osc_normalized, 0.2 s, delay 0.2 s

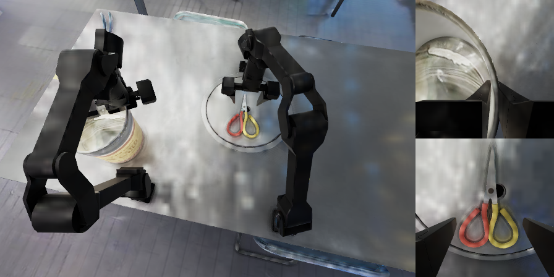R 370 -54 74, -11 1 -99, 9 -100 -2, 78. L 211 304 176, 20 22 -95, 53 -84 -8, 2. Camera -49 -9 685, 38 9 -92, 20 -98 -1

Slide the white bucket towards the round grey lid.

[0.000, 0.000, 0.000, 0.000, 0.000, 0.000, -0.84, 0.045, -0.061, 0.000, 0.000, 0.000, 0.000, 1.00]
